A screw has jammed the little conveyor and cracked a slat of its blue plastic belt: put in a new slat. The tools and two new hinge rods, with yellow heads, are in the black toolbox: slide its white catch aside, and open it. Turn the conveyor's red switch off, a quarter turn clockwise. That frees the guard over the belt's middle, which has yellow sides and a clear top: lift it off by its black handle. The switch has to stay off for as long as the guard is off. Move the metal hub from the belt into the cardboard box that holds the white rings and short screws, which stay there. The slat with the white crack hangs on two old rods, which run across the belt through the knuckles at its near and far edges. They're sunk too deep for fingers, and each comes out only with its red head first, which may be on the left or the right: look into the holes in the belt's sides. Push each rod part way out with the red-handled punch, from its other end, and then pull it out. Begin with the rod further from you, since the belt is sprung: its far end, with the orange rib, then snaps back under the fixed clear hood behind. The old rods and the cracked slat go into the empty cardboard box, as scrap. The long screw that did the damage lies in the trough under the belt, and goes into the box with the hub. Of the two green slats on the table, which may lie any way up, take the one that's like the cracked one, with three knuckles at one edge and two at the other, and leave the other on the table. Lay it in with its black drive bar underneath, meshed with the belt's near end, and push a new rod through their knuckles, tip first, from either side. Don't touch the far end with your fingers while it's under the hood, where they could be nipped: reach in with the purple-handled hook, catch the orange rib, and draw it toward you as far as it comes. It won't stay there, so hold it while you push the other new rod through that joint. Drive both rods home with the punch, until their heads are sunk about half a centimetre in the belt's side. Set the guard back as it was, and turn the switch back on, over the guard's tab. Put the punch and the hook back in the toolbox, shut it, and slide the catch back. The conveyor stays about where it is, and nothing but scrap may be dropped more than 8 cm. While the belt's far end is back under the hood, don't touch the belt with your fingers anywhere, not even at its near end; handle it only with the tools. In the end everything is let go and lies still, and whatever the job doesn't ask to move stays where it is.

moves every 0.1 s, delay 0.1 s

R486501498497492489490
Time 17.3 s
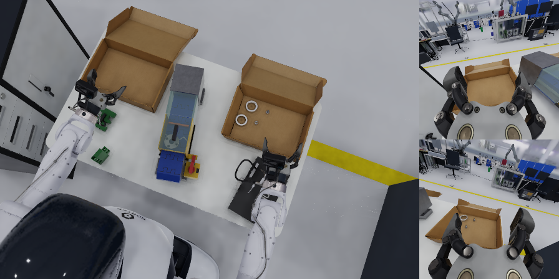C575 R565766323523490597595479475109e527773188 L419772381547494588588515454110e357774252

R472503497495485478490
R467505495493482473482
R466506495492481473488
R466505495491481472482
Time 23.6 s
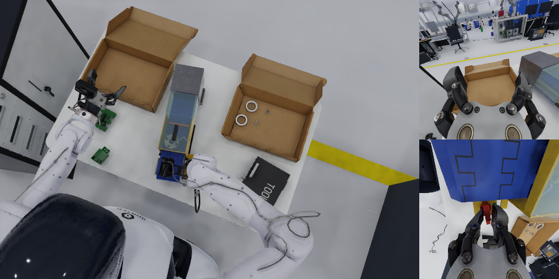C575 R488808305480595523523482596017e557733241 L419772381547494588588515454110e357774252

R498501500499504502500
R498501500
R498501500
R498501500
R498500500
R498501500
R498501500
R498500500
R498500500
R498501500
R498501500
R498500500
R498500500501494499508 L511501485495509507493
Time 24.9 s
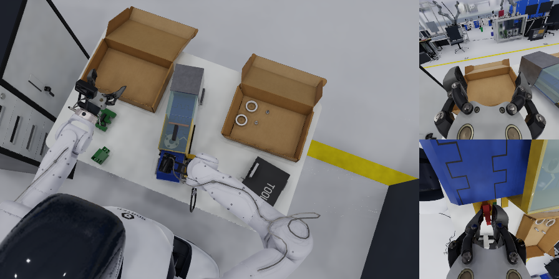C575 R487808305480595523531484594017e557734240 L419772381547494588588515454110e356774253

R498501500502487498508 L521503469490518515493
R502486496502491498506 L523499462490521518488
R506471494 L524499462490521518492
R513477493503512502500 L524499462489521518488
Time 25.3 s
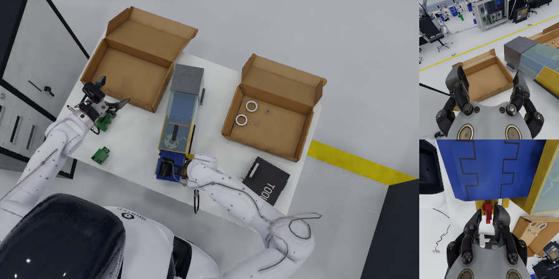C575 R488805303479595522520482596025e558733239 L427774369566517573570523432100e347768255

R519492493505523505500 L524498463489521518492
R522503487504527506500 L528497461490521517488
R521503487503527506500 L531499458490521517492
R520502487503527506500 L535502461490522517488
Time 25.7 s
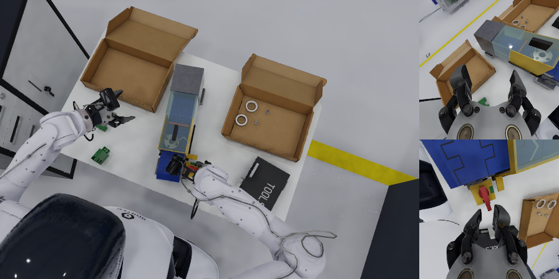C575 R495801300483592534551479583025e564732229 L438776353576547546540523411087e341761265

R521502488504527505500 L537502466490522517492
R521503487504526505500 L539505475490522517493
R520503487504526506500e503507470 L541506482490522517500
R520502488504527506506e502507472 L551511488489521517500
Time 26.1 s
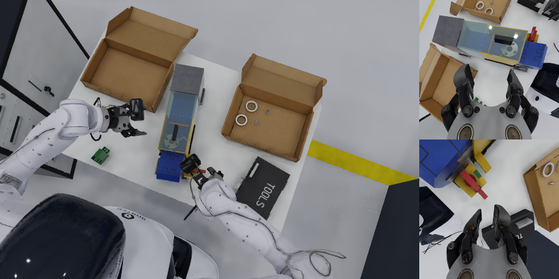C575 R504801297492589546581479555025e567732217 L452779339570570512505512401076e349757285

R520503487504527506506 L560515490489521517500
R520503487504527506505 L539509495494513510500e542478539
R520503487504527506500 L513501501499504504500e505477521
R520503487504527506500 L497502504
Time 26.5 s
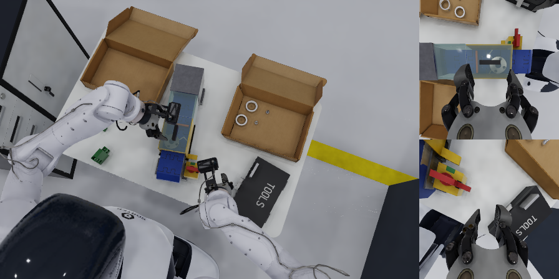C575 R513802293505585553597484517031e567734208 L469783335557581488481499402076e369753303

R520503487503526506500
R520503487503526506500 Le492487506
R520503488504527506500e461559449 Le490484508
R519506484504530508500e440572441 L498501502
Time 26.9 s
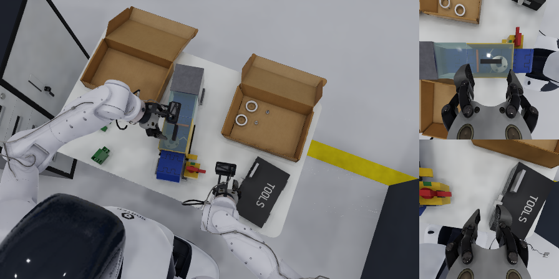C575 R522802289518582554598491481031e563740199 L469783335556582488481499402076e367749305

R524507481504534509500e427569444
R519508482502525506500e448542462
R506508488499509504500 Le494491504
R500501498 Le494491504
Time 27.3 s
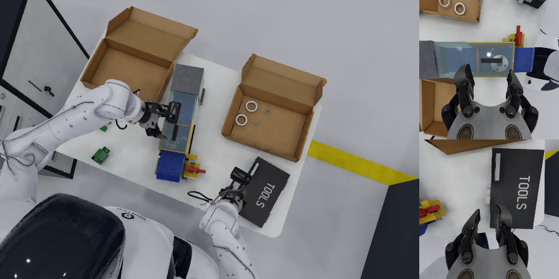C575 R529803285529581550587499451031e545760183 L469783335556582488481499402076e367747306

hold
hold
hold
hold
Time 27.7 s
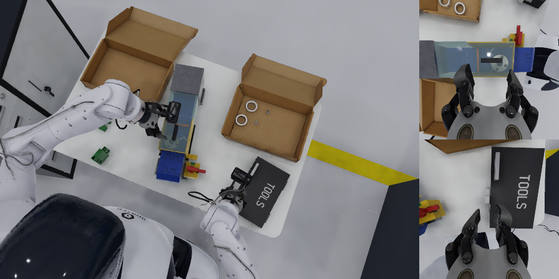C575 R529803285529581550587500450031e544760183 L469783335556582489481499402076e366746307

hold
hold
hold
hold
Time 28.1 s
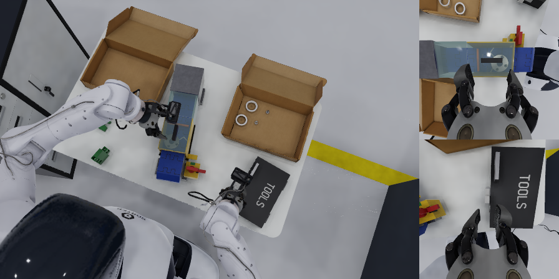C575 R529803285529582550587500450031e544761183 L469783335556582489481499402076e365745307

R503515511
R508529522500501500500
R508528519e472523508
R506518512e472519503
R503509504500502501477
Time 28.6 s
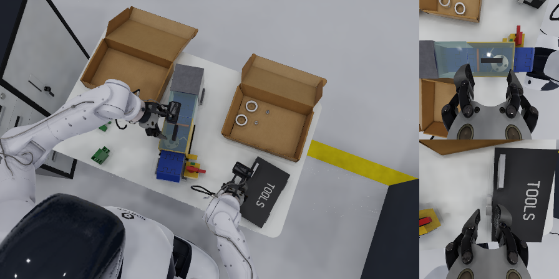C575 R531812291529581550587500451031e538766185 L469783335556582489481499402076e365745307

R503503501500501500477
R502500501500500499486
R500500501500500500495
R500500501500500500495
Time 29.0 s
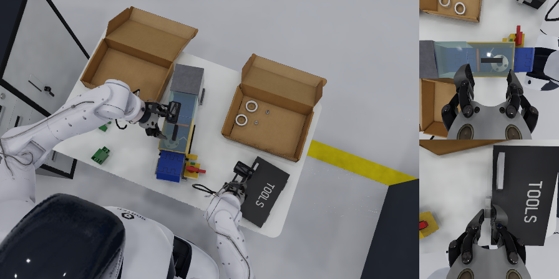C575 R532813292529582550586500449014e534768185 L469783335556582489481499402076e365745307

R500500501500500500495
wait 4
R496500493
R492500486
R489500482e481502480
R489500481e475504478
R493501487
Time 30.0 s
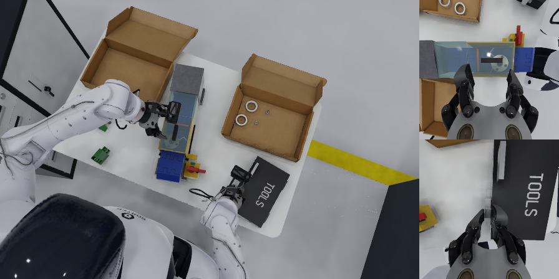C575 R529813287529581550587499450014e531768181 L469783335556582489481499402076e365745307

R497501495
hold
hold
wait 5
R499500499500500500514 L508511497500500499495
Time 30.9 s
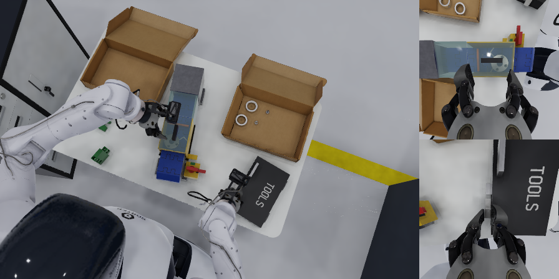C575 R528813285529581550586500449014e528769178 L469783335556582489481499402076e366746307

R499500499500500500513 L516523494500500499495
R503487503494500490534e498509520 L516526491
R506473507487500481526e452529535 L513521493
R513480522486500476534 L507511497499500500473
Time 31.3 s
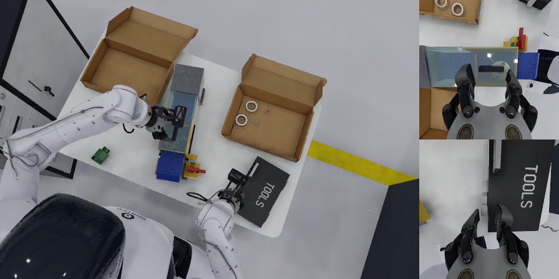C575 R529811284537582544586487451042e524771182 L474790334556582489481500402071e369748306

R521499523484503476520e405524551 L502505497499500500473
R524511524482504476530e440510553 L500501499500500500482e498496503
R525511526483502475520 L500501499500500500486e498495503
R516515517490500485512 L500501500500500501486
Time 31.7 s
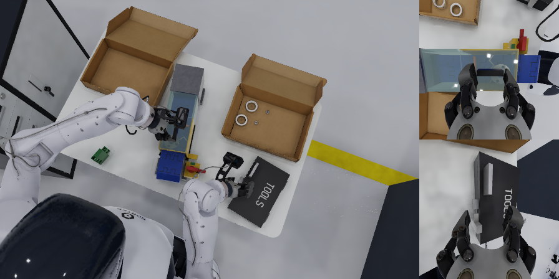C575 R538811293566571524573446457080e496780199 L475792333557581488481499402059e370749306

R506520508498499496500e483499508 L500501500500500501486
R508514498e477498497
R512508489
R511501493
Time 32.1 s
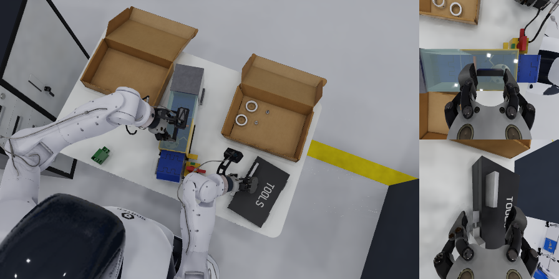C575 R541817295571567521569439461086e491779205 L475792333556582489481499402059e370748306

R505499498e495499500
R503499500e495499501
R503499499
R503499499
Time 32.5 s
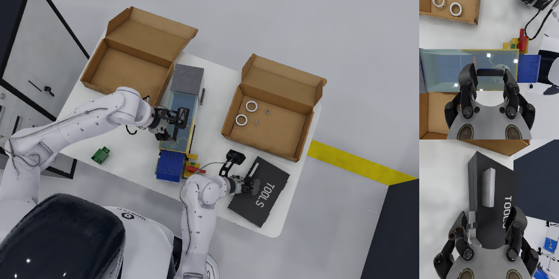C575 R543817294571567521569439461087e490779204 L475792333556582489481499402059e370748307

R503499499
R503499499
R502499499
R502500500
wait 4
R503490500502498501500 L500496499
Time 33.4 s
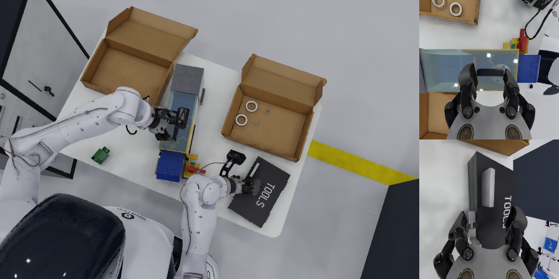C575 R543817294572566521568439460087e490779203 L475792333556582489481499402059e370748307

R506480501504495502500 L500491499
R509468500509493507490e493498484 L500482497
R509463498513491511490e490497482 L501473497
R513462492515495516484 L501456497
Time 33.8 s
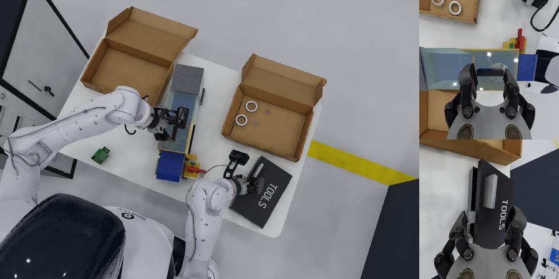C575 R545808295564569533576447463082e490779200 L474789332555583488482498402059e369746307

R516464488513498519489 L501444498
R523466485511501519486 L491447501502498498490e486470511
R527469484510502519491 L480458503502495498490e473470506
R532472481510502518487 L458479507502490500490
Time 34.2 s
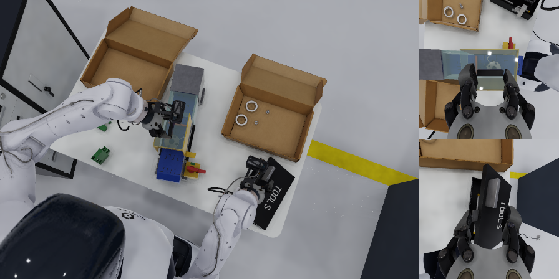C575 R551795291542577548589477460066e493779198 L472771332556582489485497401059e365739310

R535474479509503517491 L446492506502487499490
R539479475504504511487 L443501513501485500490
R540484468497501506492e602467435 L449502516500486499490
R542491467495502502488e559469461 L456503528500482499490
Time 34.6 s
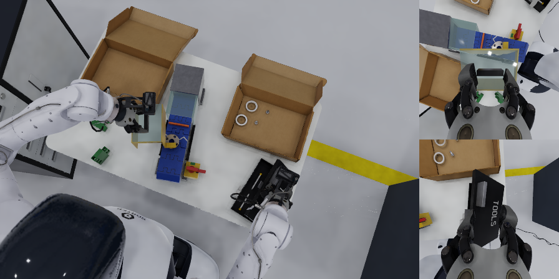C575 R565785283527579555589501455051e516776189 L450769337557582501504499400059e347732303

R539497471495504502492 L458506537501478500490
R537506473495504502490 L464507546501477500490
R536510475497503502494 L466510554500476500490
R530515478498502502495e514481477 L470510558500476499490
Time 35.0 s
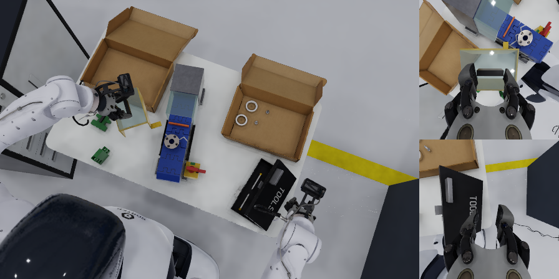C575 R582784271528582549587499451038e532767179 L434773353553582519535499406059e337729297

R526517481e516477474 L471510558501476499490
R522520482 L473509557501476499490
R518521485 L473509556500476500490
R516521488e506487487 L473508558500476499490
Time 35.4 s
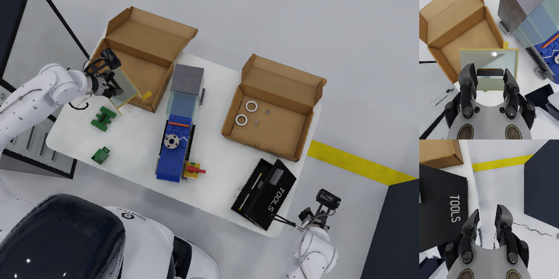C575 R593789264529583548587499450035e535761172 L421778376543582536565499424059e339730298

R515522488e508485486 L474508558501476499490
R507516490 L474509556501475500490
R499508496 L475509554501476499490
R497502501 L482517541501483499490
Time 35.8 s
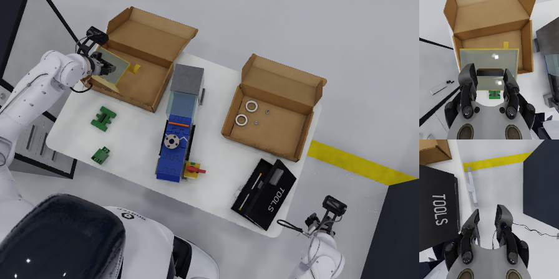C575 R598795260529583547586499449035e537757168 L410783398528582550588499452059e347734303

R497502501e506491495 L487526528500490499490
R497502501e507489493 L495537513500496500490
R497504499 L498542505
R498502500 L502536498
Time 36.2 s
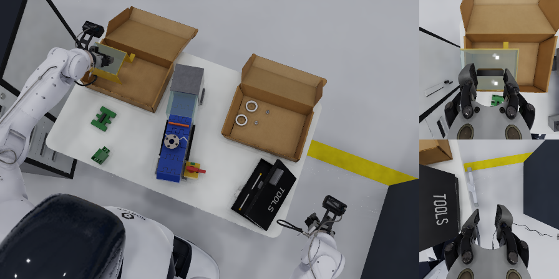C575 R598795261528583548587499450035e538755167 L405795408521582554593499464059e355738306

L502525498e508513497
L502513501e506510498
Re507490495 L502508501
Re507490495 L501501502
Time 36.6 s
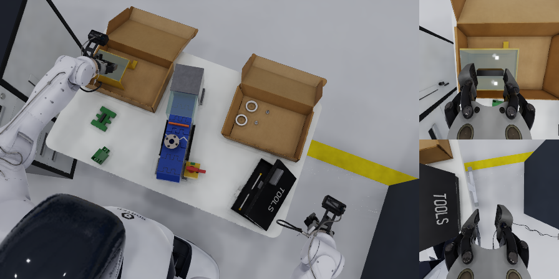C575 R598795261528583548586500450035e539755167 L405805408521582553593500464059e357742305

hold
hold
hold
R481483510499500498516 L501500499500500499516
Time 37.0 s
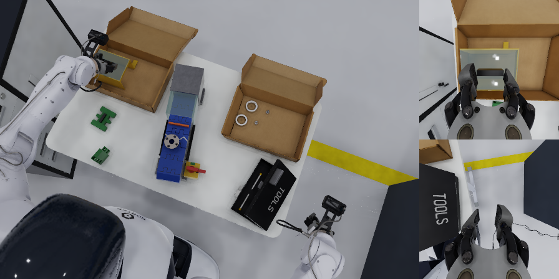C575 R598796261528583548587499450035e540753166 L405805408521582553593499464059e358742305

R462466519499499495516 L501500499500500499516
R450461528500495492526 L501500500500500500513
R449467527499495492517e522479501 L501498501
R446480528499496492511e530473507 L499485495
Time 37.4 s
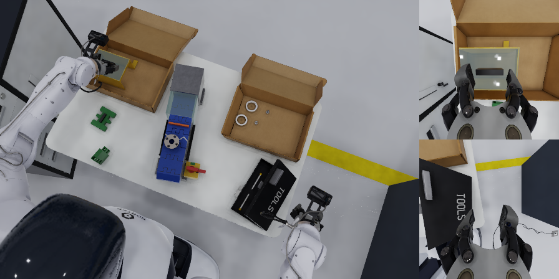C575 R584784268534582547586493450060e543751167 L405806408521582553593499464073e357742305

R443493528498495491500 L496473489
R439506529497494493500 L502467473502510496500
R438509531498494493500 L509470457504520492500
R462505519499496495500e522491532 L513483452505524491496
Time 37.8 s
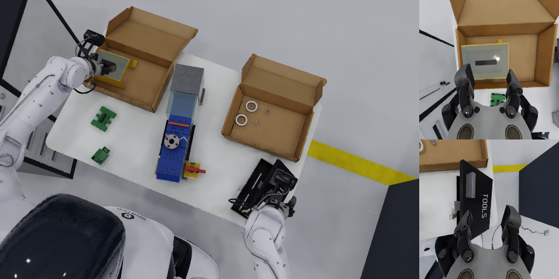C575 R561783279541579546587482453067e554743173 L406796400530580552589496456074e348739301

R484500508500497498500e509494513 L517494454506526491500
R499498502 L524506450505527491491
L527512446505526491493
L528516448505527491490
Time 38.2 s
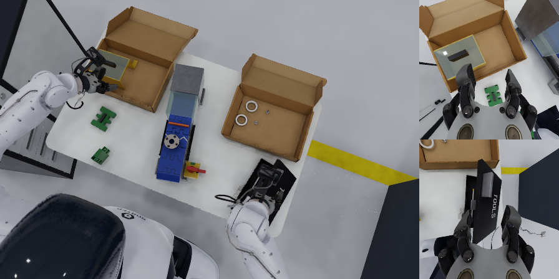C575 R555783282541578547587480456067e559742181 L415792382559569543565491425067e335735291

L525518452504527491493
L523518456504526491489
L523518458505525491492
L524518457505526491489e511522499
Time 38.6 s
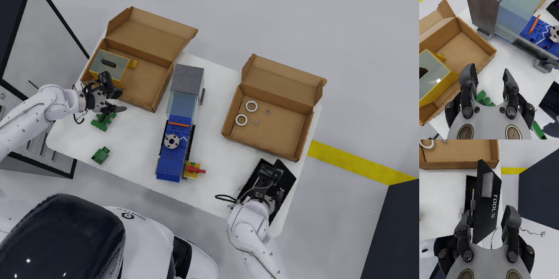C575 R555783282542578547587480456067e559741181 L427797363581556520529492405055e334737288

L524517457504526491493e516524501
L523515460504525490490
L523514460505526490493
L514509477502514494495
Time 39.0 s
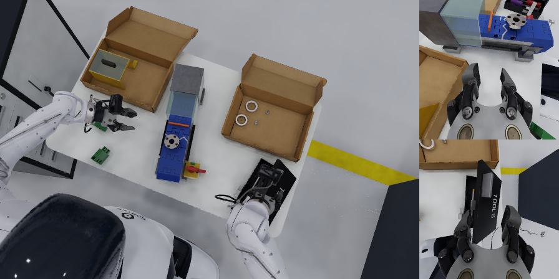C575 R555783282542578547587480456067e559741181 L438803344589543489489498401044e339745288

L505503496500503499500e504499505
L499501502e499495504
hold
hold
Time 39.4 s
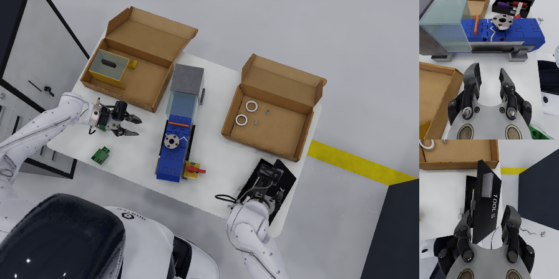C575 R555783282542578547587480456067e559742181 L441805341590541483481500402041e343748290

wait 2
R498508505499500499500
R496517510499500498500
R494522512499500498494
R494522512499500498494
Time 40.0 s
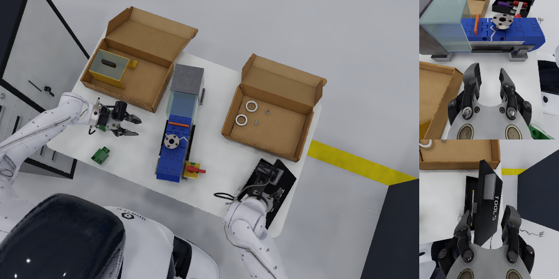C575 R554787284544577546587477456066e559744184 L440805341589541483481500402041e342748290

R499519510
R503516509
R511502500500500503500e494505491
R515490492501500505500e497495481
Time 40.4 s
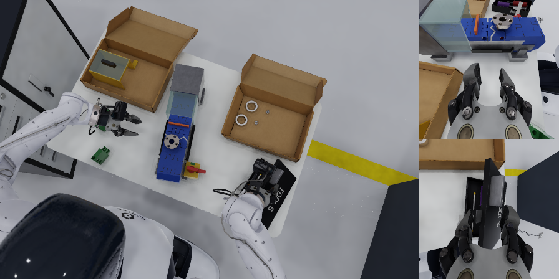C575 R554793288544577546587476457061e556748186 L440805341589541483481500402041e342748290

R526482485505501508495
R532480480506501511495
R538482474505503510490
R539486472503505510493
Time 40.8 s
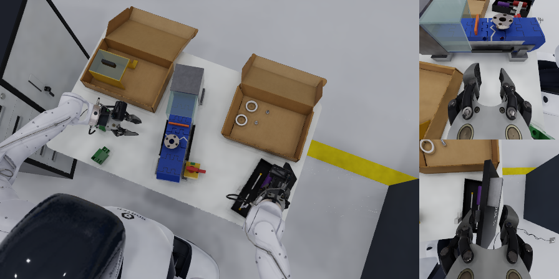C575 R563787283533579551590491457056e554745174 L440805341589541483481500402041e342748290

R540493470501507508489
R541496470499507505493
R539502471498506503489
R539507472498505502493e494494488
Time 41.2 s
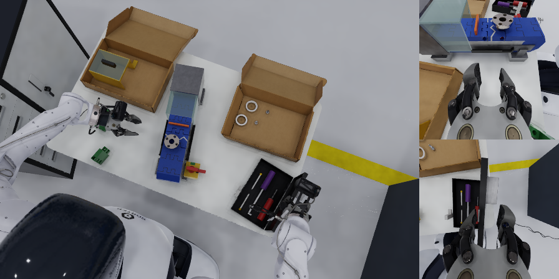C575 R578783272528582550588500452043e548745165 L440805341589541483481500402041e342748290

R535513474498504502493e495494489
R532515476498503501500
R527517481
R524518483
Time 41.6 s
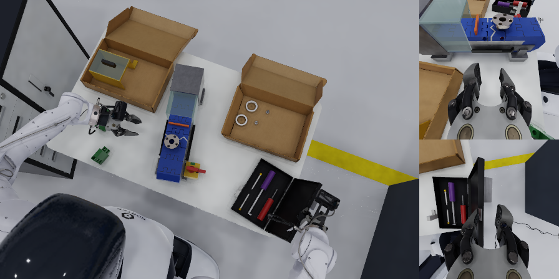C575 R591788264529583548586500449036e545744162 L440805341589541483481500402041e342748290

R522519485
R522520487
R513514492
R504506496
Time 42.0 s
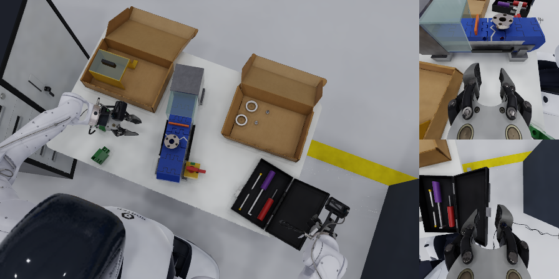C575 R600794259529583547585500448036e545744161 L440805341589541483481500402041e342748290

hold
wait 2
R494484506500499500500
R487467513
R477463532500493499500
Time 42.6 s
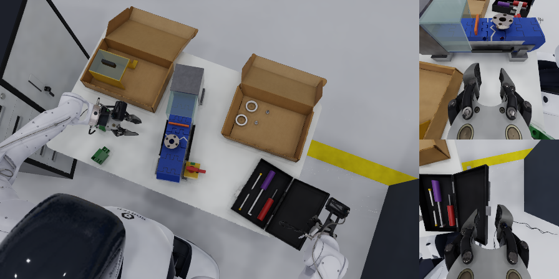C575 R598792259528584546585501448036e546743162 L440805341589541483481500402041e342748290

R468471546499488498500
R462478551499486499500
R460479550499486499500
R457483546499485499500
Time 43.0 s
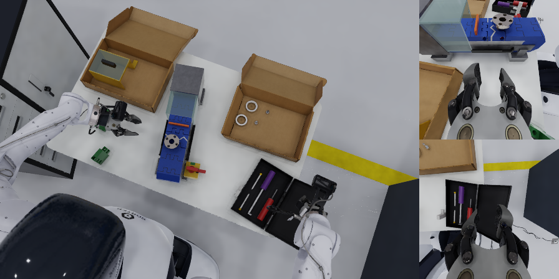C575 R585781277521584550592500461036e556737170 L440805341589541483481500402041e342748290

R454486543498483498500
R449492538498479498500e525466534
R447495534498476498500
R444498531498476499505
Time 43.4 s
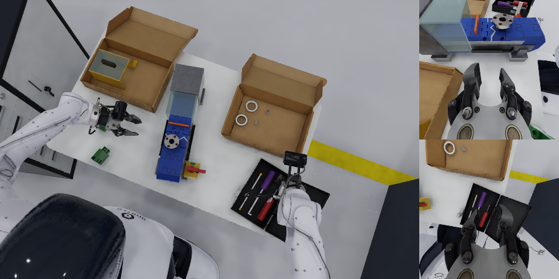C575 R566777293509585551599498486036e566727184 L440805341589541483481500402041e342748290

R440499534499476500505
R438499534499476500506
R438500533499476500500
R438500532499477500505e493514552
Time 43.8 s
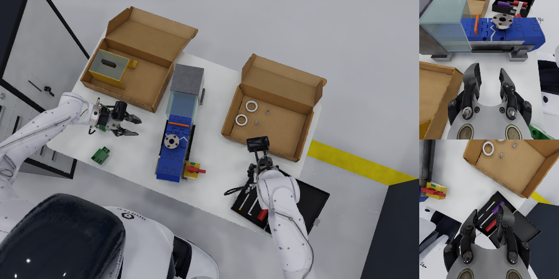C575 R542778305492587548598497521041e565739201 L440805341589541483481500402041e342748290

R438501532499477500500e493506553
R439500531498476499505
R438501531498476499500
R436504528498476500500
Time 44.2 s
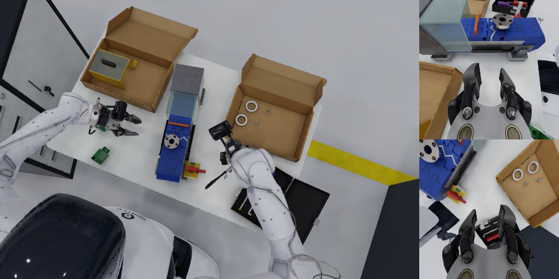C575 R517778317477588541585497553047e560743222 L440805341589541483481500402041e342748290

R435507523498476500500e480493551
R438511515498477499500e483488544
R442514509498477498500
R440519503498477499500
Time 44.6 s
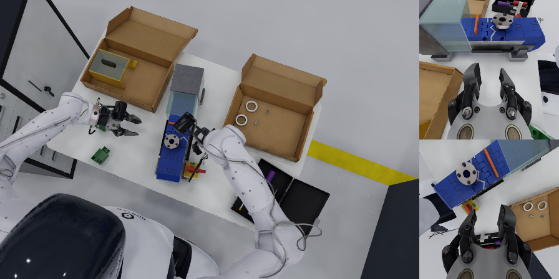C575 R492782325466590529562498578048e551743241 L440805341589541483481500402041e342748290

R436522500498477500500
R462514499498487500500e485492521
R487505500499496500500e498489509
R504500502
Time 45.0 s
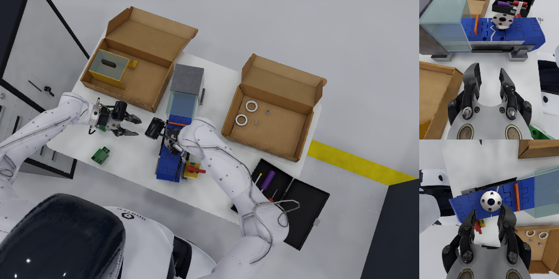C575 R472788324460590517541501591048e543743252 L440805341589541483481500402041e342748290

R502501500
hold
hold
R497510504500501499527
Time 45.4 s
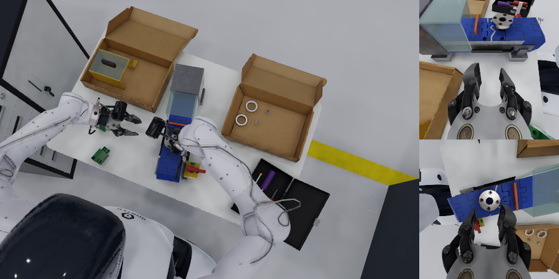C575 R473788325460590518541500591048e543742252 L440805341589541483481500402041e342748290

R493520508500501499527
R489523505500500500517
R490521502e495498506
R491518501e496496506
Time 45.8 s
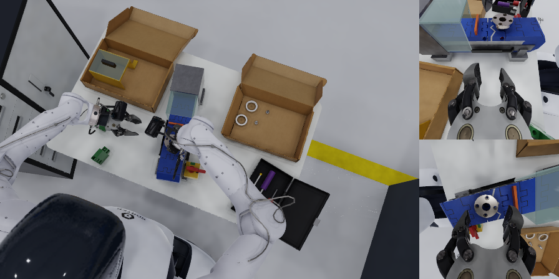C575 R471795327461590519542499591074e540743253 L440805341589541483481500402041e342748290

R493517503
R494510502499499500466
R496504499499499500466
R498500499500500500477
